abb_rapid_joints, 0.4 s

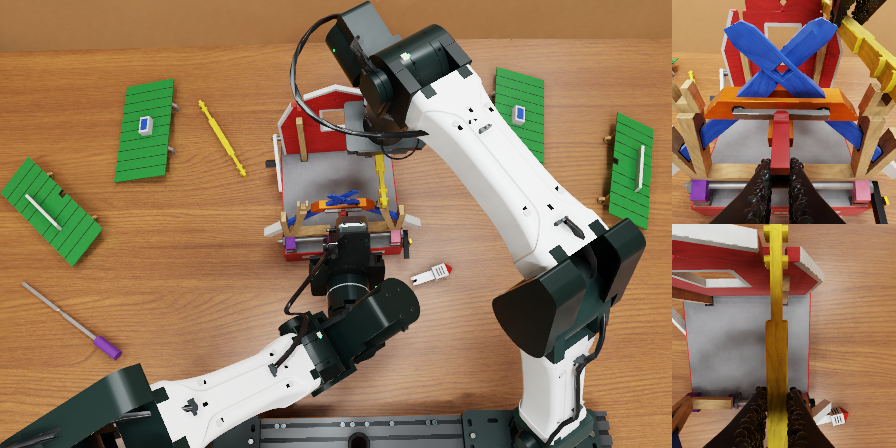R joints 31 122 125 -78 7 27, 409 -34 209, 27 0 -96, 4 -100 1, 11. L joints -61 90 37 14 -56 -35, 290 19 150, 94 3 -35, 3 -100 1, 9. Camera 67 33 789, 35 0 -94, -2 -100 0
T_ROB_R: MoveAbsJ [31.3,121.9,124.7,-78.5,7.4,27.5], vmax, fine, tool0;
T_ROB_R: g_MoveTo 11.3;
T_ROB_L: MoveAbsJ [-60.7,90.2,37.0,13.6,-56.0,-34.6], vmax, fine, tool0;
T_ROB_L: g_MoveTo 9.2;

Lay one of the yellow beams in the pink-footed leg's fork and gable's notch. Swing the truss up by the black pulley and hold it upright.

T_ROB_R: MoveAbsJ [30.9,121.0,123.1,-77.8,7.2,28.4], vmax, fine, tool0;
T_ROB_R: g_MoveTo 0.0;
T_ROB_L: MoveAbsJ [-60.4,90.2,37.1,13.2,-56.1,-34.8], vmax, fine, tool0;
T_ROB_L: g_MoveTo 0.0;
